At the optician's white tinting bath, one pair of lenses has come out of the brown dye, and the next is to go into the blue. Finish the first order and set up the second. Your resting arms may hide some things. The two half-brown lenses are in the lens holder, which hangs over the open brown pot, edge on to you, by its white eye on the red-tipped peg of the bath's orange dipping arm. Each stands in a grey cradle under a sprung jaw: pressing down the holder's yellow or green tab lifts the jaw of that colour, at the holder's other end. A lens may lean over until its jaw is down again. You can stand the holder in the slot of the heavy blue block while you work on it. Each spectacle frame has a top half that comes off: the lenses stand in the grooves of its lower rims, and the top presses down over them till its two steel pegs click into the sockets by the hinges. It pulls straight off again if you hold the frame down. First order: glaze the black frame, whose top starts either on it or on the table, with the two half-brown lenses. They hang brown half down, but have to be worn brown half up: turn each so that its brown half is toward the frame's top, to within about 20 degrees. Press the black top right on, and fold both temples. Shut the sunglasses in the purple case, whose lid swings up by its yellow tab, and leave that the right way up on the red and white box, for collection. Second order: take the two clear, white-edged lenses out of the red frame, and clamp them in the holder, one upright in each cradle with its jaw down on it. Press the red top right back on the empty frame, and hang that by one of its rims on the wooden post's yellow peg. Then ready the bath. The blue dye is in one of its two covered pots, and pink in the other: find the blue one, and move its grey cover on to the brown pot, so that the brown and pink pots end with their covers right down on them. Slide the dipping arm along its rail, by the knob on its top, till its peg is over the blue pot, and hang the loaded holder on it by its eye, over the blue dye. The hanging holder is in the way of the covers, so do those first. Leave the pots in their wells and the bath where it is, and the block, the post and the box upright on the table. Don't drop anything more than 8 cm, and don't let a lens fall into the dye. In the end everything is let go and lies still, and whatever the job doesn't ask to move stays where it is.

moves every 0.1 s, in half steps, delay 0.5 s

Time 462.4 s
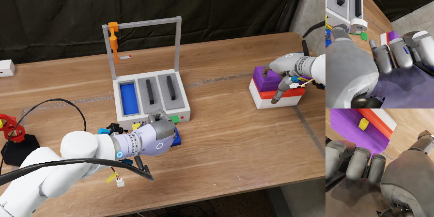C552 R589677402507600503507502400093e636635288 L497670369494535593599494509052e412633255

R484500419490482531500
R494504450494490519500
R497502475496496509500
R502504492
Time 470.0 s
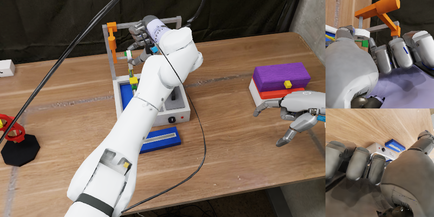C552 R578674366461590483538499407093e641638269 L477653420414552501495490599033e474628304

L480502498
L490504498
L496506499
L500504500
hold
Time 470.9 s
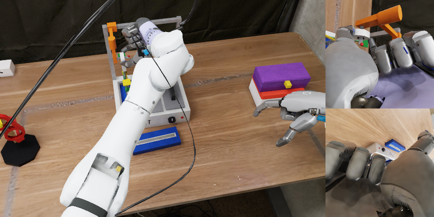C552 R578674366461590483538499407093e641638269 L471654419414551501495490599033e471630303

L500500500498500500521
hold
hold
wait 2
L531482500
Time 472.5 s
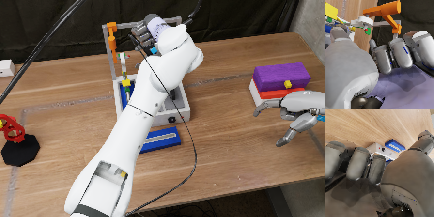C552 R578674366461590483538499407093e641638269 L484649410431572507496486599054e471638297

L492528398502504439500
L480532400501504447500
L469534402498502453500
L455540403494502462500
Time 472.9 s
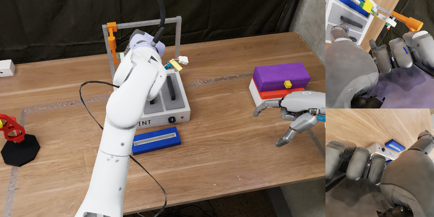C552 R578674366461590483538499407093e641638269 L490649395469594517494481598054e469652282

L445542403492504470500e458518399
L427548401488504479500e434510403
L413556398485504485500
L411556398484506487500
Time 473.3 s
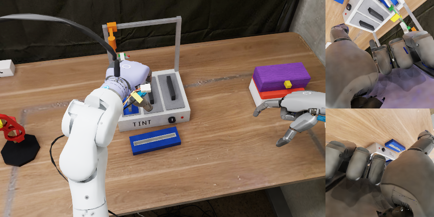C552 R578674366461590483538499407093e641638269 L490653376511597520491481598054e469664260

L409558395482506486500e424480405
L426546421486502491500e425476417
L446538444489500496500
L477520473494502499500
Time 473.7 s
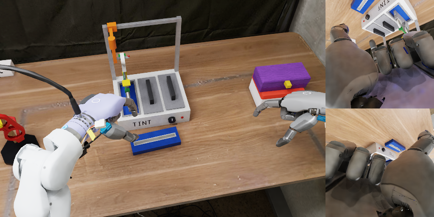C552 R578674366461590483538499407093e641638269 L478661354534593512494489599054e460667240

L490510490e484492487
Le489494492
hold
hold
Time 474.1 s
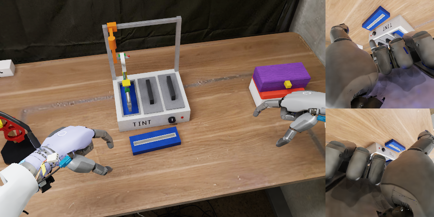C552 R578674366461590483538499407093e641638269 L465669338542591503497498600054e450664226

hold
hold
hold
hold
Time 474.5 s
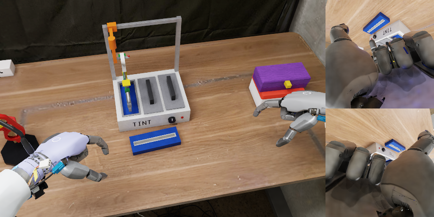C552 R578674366461590483538499407093e641638269 L463670337541591502497499600054e448663224

hold
hold
hold
hold
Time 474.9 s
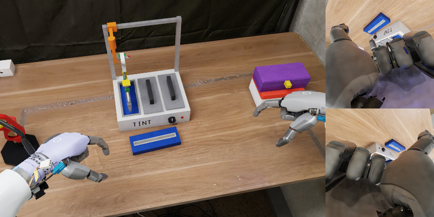C552 R578674366461590483538499407093e641638269 L463670337541591501497500600054e448663224

hold
hold
hold
hold
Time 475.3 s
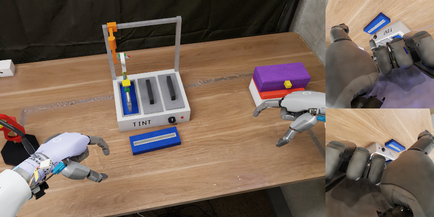C552 R578674366461590483538499407093e641638269 L463670337541591501497500600054e448663224

hold
hold
hold
hold
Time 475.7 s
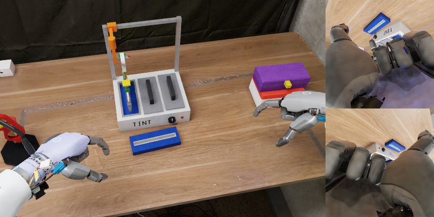C552 R578674366461590483538499407093e641638269 L463670337541591501497500600054e448663224

done
